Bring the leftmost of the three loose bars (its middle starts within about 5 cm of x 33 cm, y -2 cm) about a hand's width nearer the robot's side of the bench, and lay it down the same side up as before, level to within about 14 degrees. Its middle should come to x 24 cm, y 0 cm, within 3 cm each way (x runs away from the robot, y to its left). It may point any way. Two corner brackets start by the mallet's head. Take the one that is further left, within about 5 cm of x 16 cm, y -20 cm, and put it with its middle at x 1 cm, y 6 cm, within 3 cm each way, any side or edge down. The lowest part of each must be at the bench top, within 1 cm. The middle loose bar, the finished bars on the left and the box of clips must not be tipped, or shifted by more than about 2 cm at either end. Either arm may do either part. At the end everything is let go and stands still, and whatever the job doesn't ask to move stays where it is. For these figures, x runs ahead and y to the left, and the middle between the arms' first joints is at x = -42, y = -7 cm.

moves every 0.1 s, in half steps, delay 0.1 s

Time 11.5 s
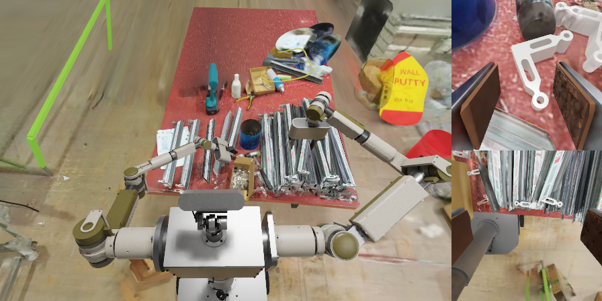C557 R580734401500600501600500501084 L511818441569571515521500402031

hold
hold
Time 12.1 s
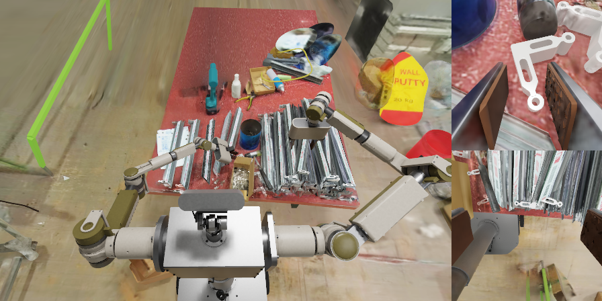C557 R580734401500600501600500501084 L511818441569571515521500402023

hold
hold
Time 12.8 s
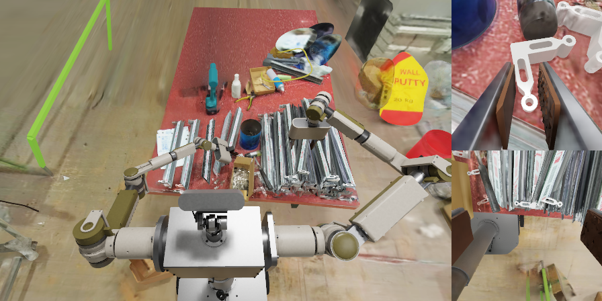C557 R580734401500600501600500501084 L511818441569571515521500402015

hold
hold
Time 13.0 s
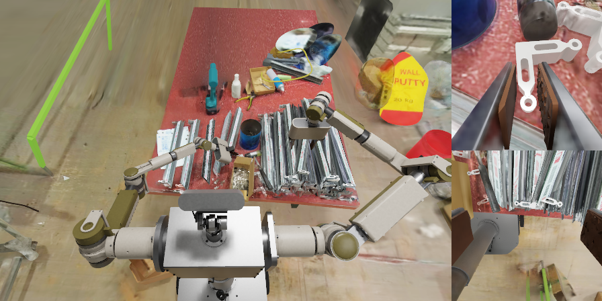C557 R580734401500600501600500501084 L511818441569571515521500402015

hold
L500502500500500500484
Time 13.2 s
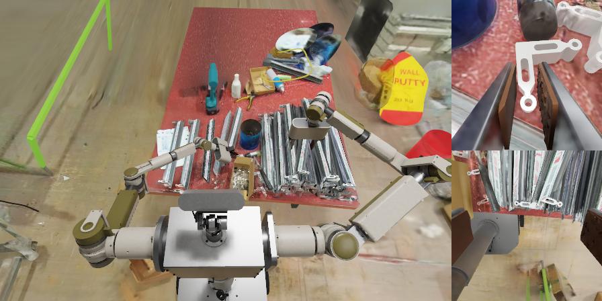C557 R580734401500600501600500501084 L511818441569571515521500402015

L500500500500502500484
L500500500500500500488
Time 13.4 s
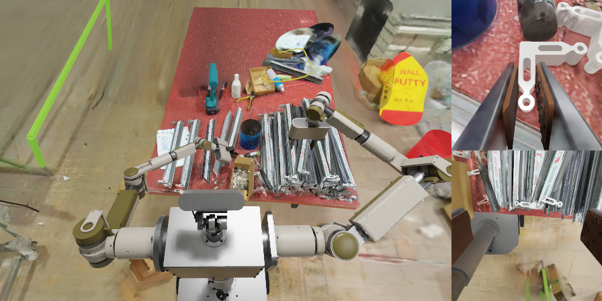C557 R580734401500600501600500501084 L512818441569570515521500402012

L500500500500500500488
L500500500500500500488
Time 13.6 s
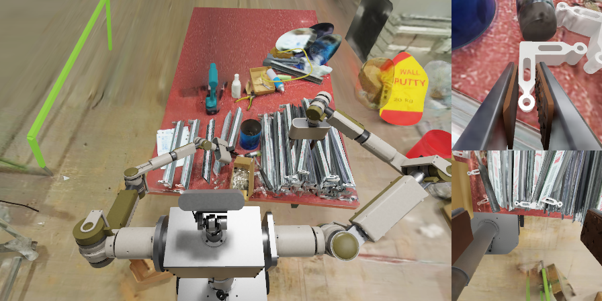C557 R580734401500600501600500501084 L512818441569570515521500402012

L498490501
L497478499
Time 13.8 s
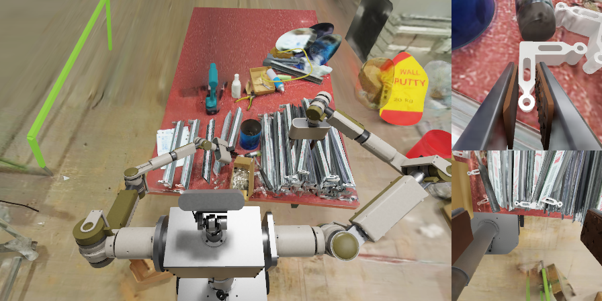C557 R580734401500600501600500501084 L512818440569571515521500402012

L497466499
L494452501
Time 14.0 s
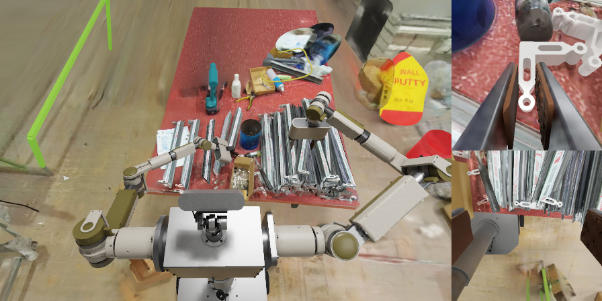C557 R580734401500600501600500501084 L512814440569570515521500402012

L494464501
L496478502
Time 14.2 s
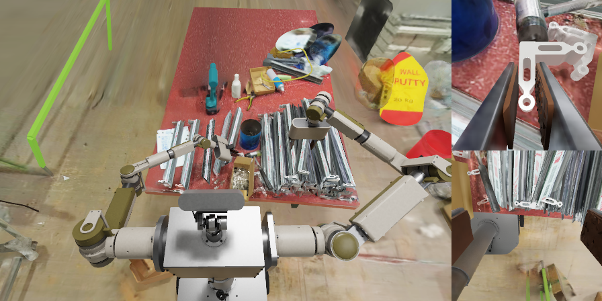C557 R580734401500600501600500501084 L511810440569570515521500402012

L498488501
hold
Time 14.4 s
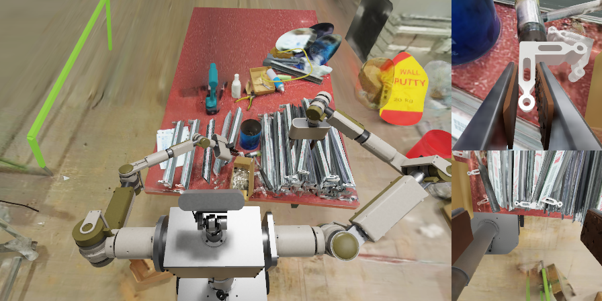C557 R580734401500600501600500501084 L511809440569570515521500402012

hold
hold
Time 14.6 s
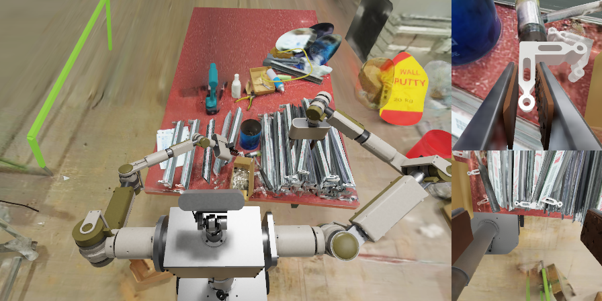C557 R580734401500600501600500501084 L511809440569570515521500402012

L492496502
L485492500500498500490
L469484499500492500490
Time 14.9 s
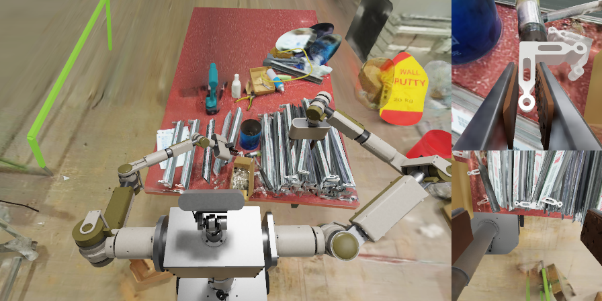C557 R580734401500600501600500501084 L509808440569571515522500402012

L455476499500488500490
L449480495500482500490
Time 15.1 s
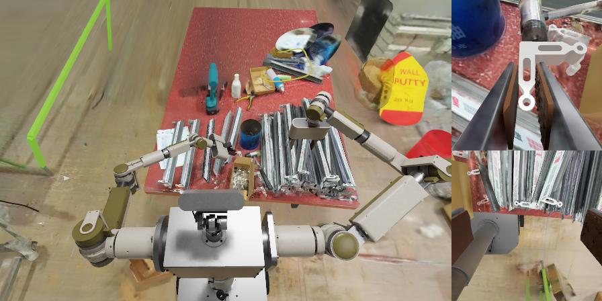C557 R580734401500600501600500501084 L505805440568571518527499404012

L452486487500476500490
L460492481503474501490
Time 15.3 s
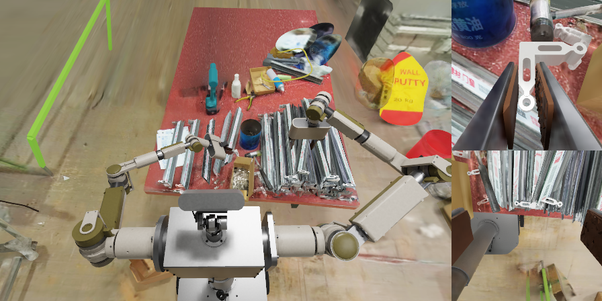C557 R580734401500600501600500501084 L500803439566571525536499407012

L464496479503474501490
L467498476500472500490
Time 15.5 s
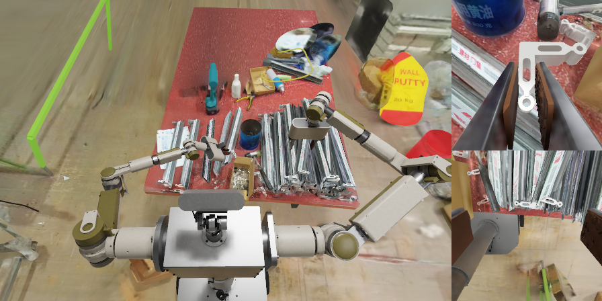C557 R580734401500600501600500501084 L496802437563570533546500411012

L467500476500468500490
L464500470501466502490
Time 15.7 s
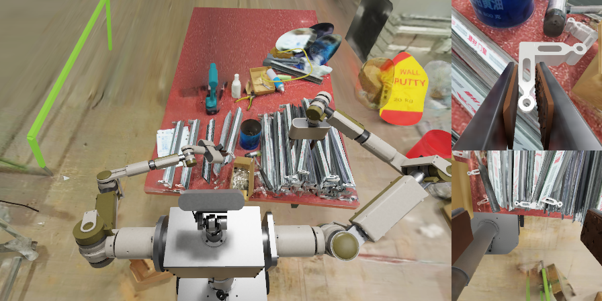C557 R580734401500600501600500501084 L492802434559570540557499418012

L463500467501464502490
L456500458502456499490
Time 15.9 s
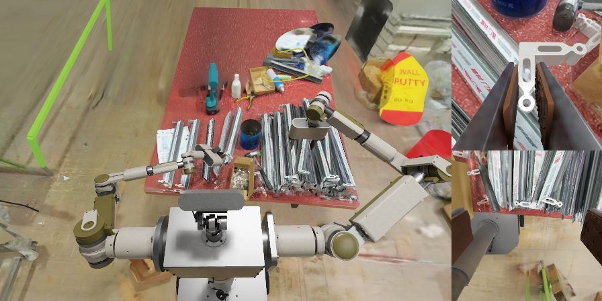C557 R580734401500600501600500501084 L488802431551571548569500427012

L447502452502448499490
L443504443500446500490
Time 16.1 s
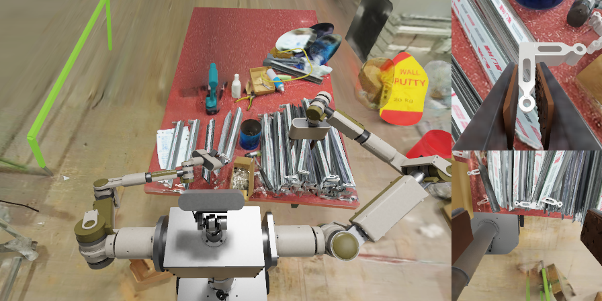C557 R580734401500600501600500501084 L481802426540570559583500444012

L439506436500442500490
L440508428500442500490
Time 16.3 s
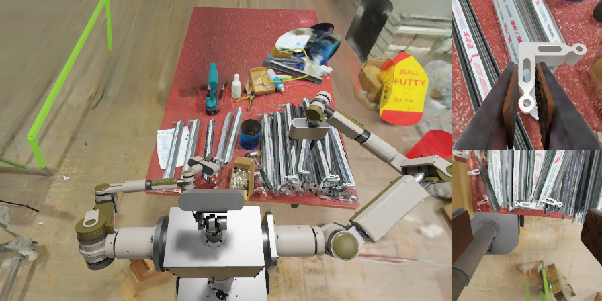C557 R580734401500600501600500501084 L473803419524570567594501465012

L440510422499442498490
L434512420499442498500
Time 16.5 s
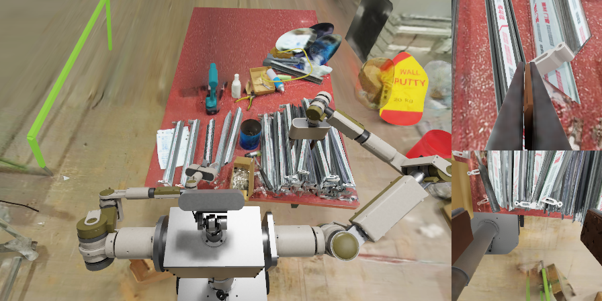C557 R580734401500600501600500501084 L465804411508570571599501489000

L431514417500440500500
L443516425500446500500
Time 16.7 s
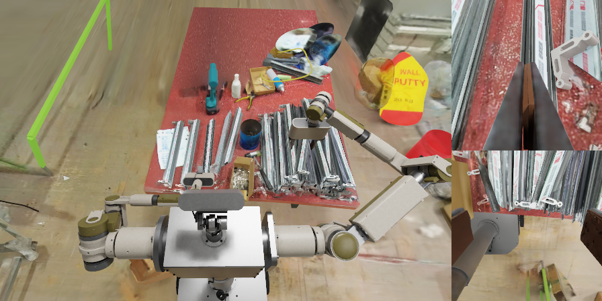C557 R580734401500600501600500501084 L456805402490570571599501513000

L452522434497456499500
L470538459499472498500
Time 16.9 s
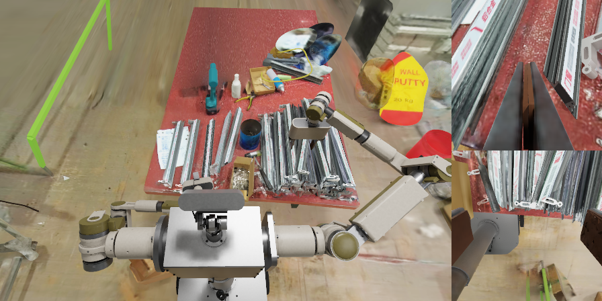C557 R580734401500600501600500501084 L451807395479570568595500530000

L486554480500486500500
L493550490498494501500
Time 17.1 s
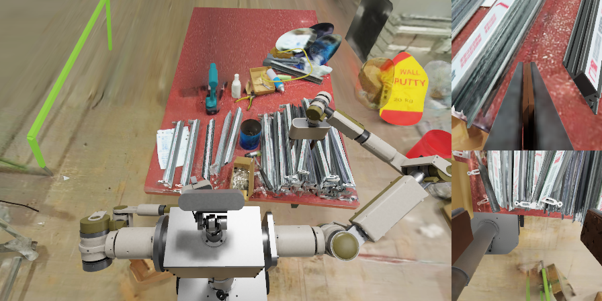C557 R580734401500600501600500501084 L449812393475570567593500536000

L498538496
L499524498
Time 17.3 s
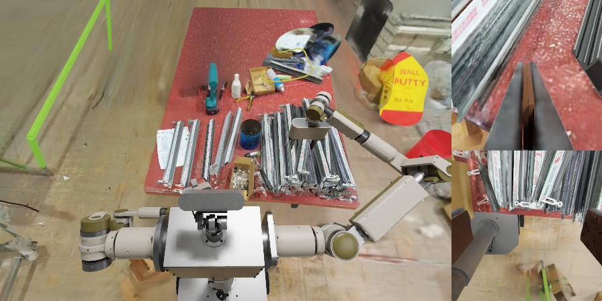C557 R580734401500600501600500501084 L450816392475571566593500536000

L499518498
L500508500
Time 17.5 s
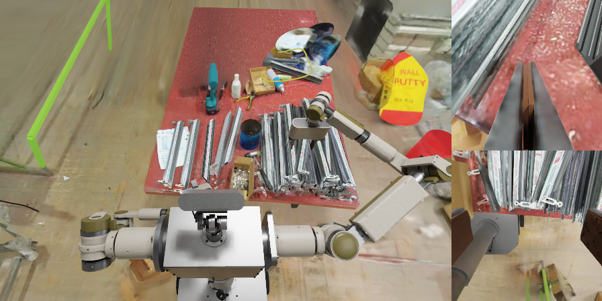C557 R580734401500600501600500501084 L450818392475571566593500536000

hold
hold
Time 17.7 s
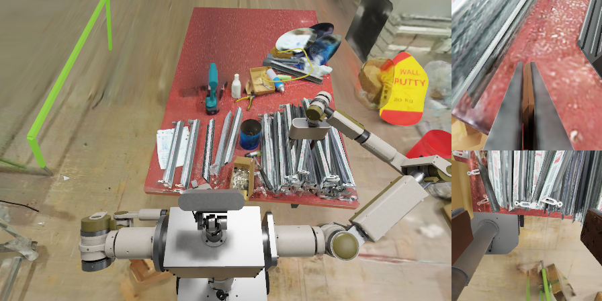C557 R580734401500600501600500501084 L450819392475571566593500536000

hold
L502490504499502498514
L503480505497504499506
L506460517495514498500
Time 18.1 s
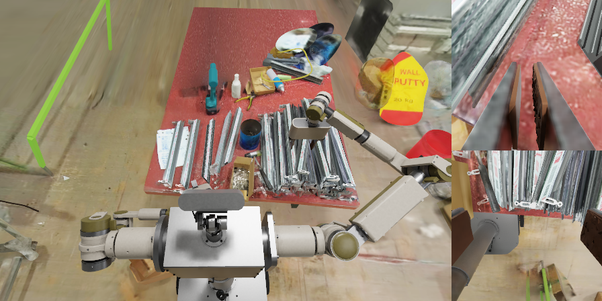C557 R580734401500600501600500501084 L450817392476572566594500535004

L512442525492526497500
L517452536491544500513
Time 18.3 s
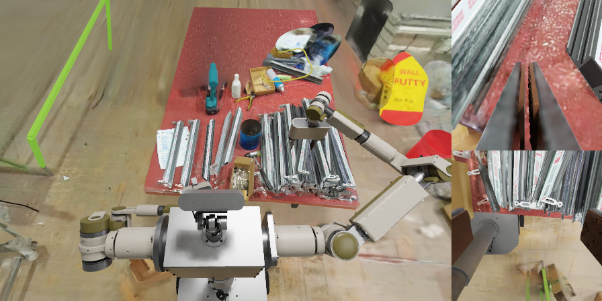C557 R580734401500600501600500501084 L451811395483574565597500525002

L519468542492558502513
L511476543495560503510
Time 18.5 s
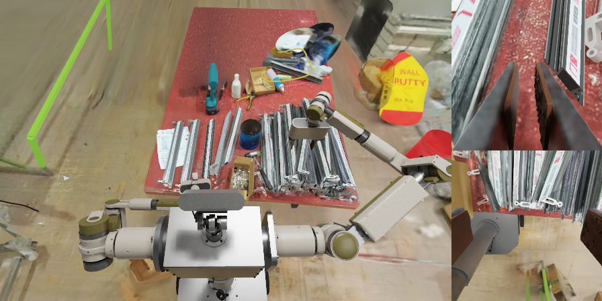C557 R580734401500600501600500501084 L455808399499577564600500502015

L513484542495564503507
L513488542496564500508
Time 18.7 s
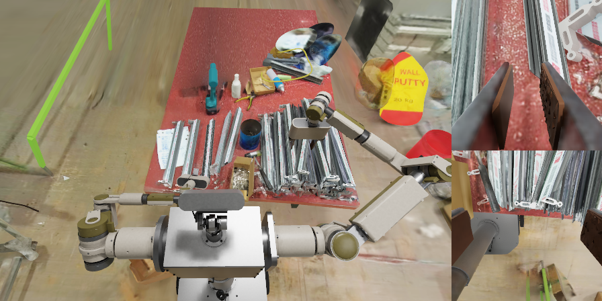C557 R580734401500600501600500501084 L458806403515578561597501475021

L515490542497562499506
L512492541501560497505
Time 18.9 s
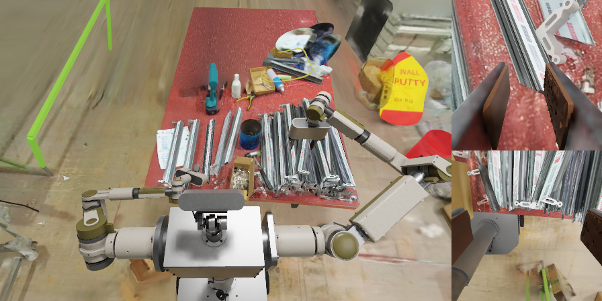C557 R580734401500600501600500501084 L461805407531579553587499451027

L513494538502558495500
L507500534505550496500
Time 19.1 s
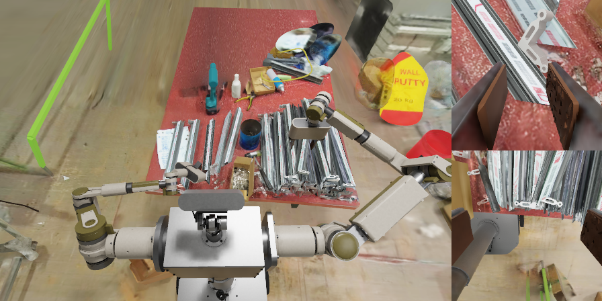C557 R580734401500600501600500501084 L464804410545577545573498431031

L510500531506544493500
L513502523504538494500
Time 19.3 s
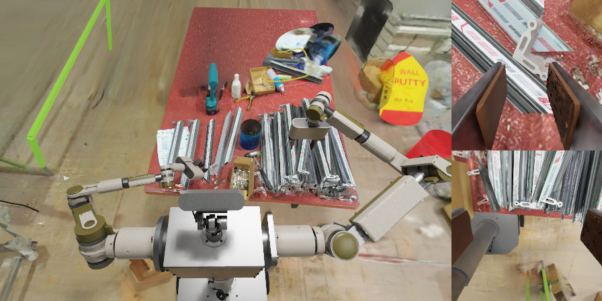C557 R580734401500600501600500501084 L465805413554575538559498419031

L510502522504534494500
L511502519505534491506
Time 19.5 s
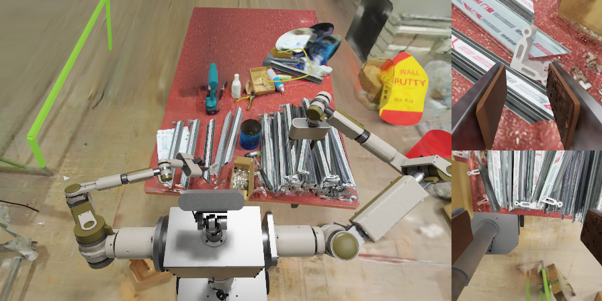C557 R580734401500600501600500501084 L466805416561573531547499412031

L508502518504530494506
L511502515504528494500
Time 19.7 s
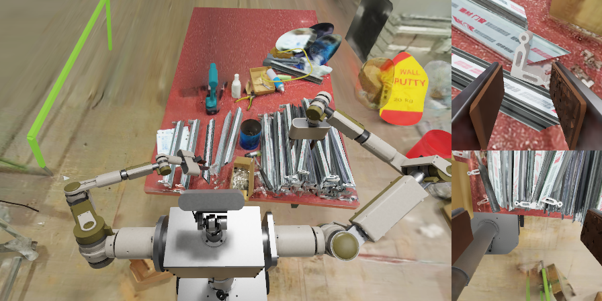C557 R580734401500600501600500501084 L467806417566571524535499406036

L514500516504528494500
L509502515502524495500
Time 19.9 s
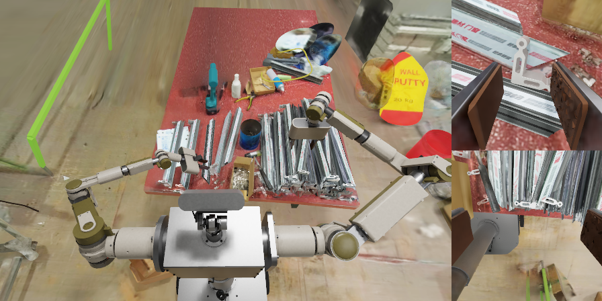C557 R580734401500600501600500501084 L469806419570569518524500403036

L510500513502522495500
L510500511502518495500
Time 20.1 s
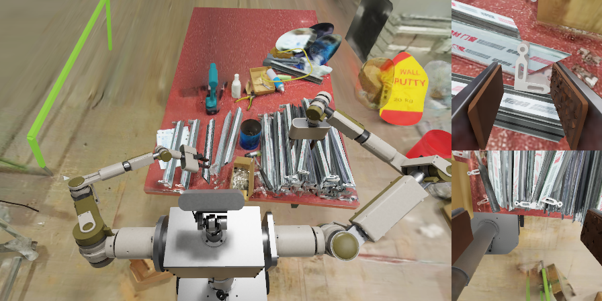C557 R580734401500600501600500501084 L469806420573568512515501401036

L509500509502514495500
L504500505501510497500
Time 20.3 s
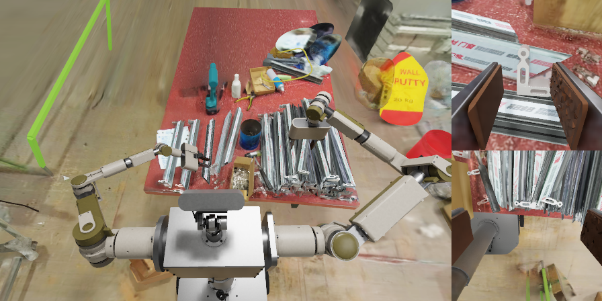C557 R580734401500600501600500501084 L470806421574566508510501400036

L502500504500506500500
hold
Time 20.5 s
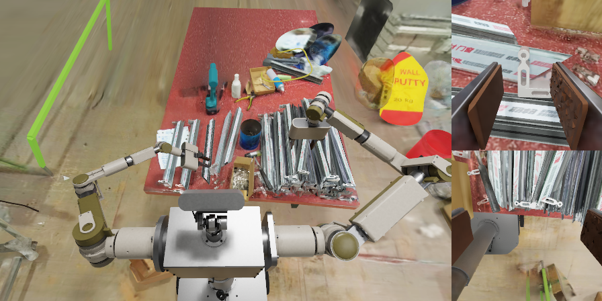C557 R580734401500600501600500501084 L470806421575566506507501400036

hold
hold
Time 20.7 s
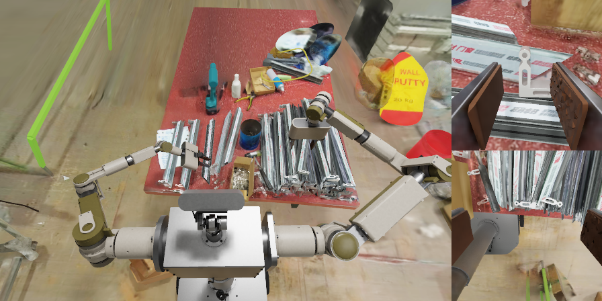C557 R580734401500600501600500501084 L470806422575566506507501400036

hold
L505506502
L510512502
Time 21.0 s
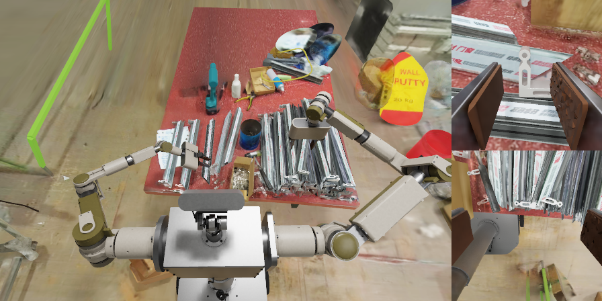C557 R580734401500600501600500501084 L471806422575566506507502400036

L517522503499502498500
L522532505497504497500
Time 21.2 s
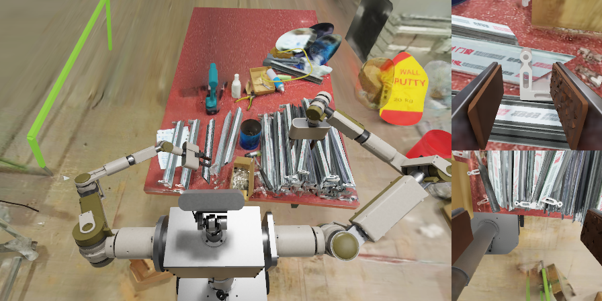C557 R580734401500600501600500501084 L472808423575566506506502400036

L520528504
L519520502
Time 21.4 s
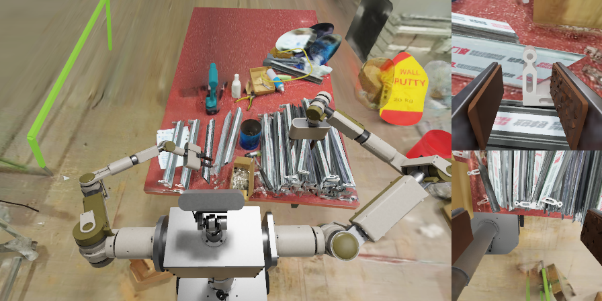C557 R580734401500600501600500501084 L475811423575565504505500400036

L518518501
L518518501
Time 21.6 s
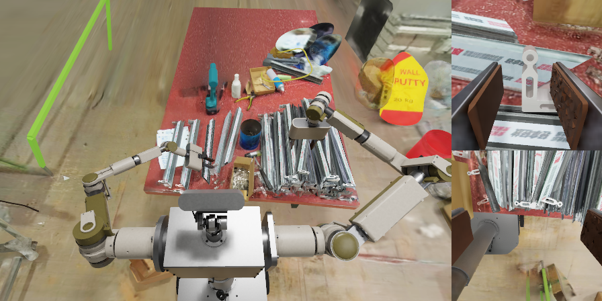C557 R580734401500600501600500501084 L476813423576565504505500400036

L513514500
L511510499
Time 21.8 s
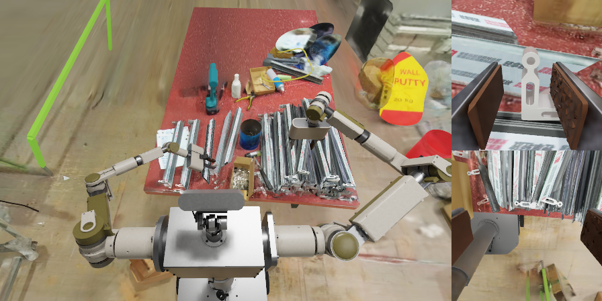C557 R580734401500600501600500501084 L478815423576565504505500400036

L506506499500500500463
L502502499500500500463
